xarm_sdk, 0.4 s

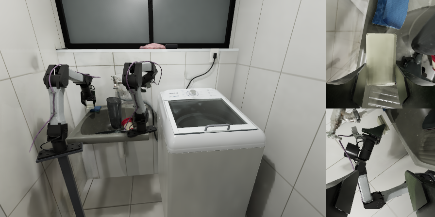R 234 -233 258, 66 54 -52, -60 -4 -80, 86. L 423 48 97, 55 -8 -83, -10 -99 2, 51. Camera -873 43 535, 83 -41 -38, -45 -90 0
right.set_servo_cartesian([234.2, -233.3, 258.1, -123.0, 17.1, -61.4])
right.set_gripper_position(841)
left.set_servo_cartesian([423.0, 48.1, 97.0, 178.4, -33.8, -4.9])
left.set_gripper_position(494)

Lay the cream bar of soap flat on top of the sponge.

right.set_servo_cartesian([234.3, -233.4, 257.9, -123.1, 17.1, -61.4])
right.set_gripper_position(845)
left.set_servo_cartesian([505.3, 19.7, 96.2, 174.2, -36.9, -13.9])
left.set_gripper_position(85)
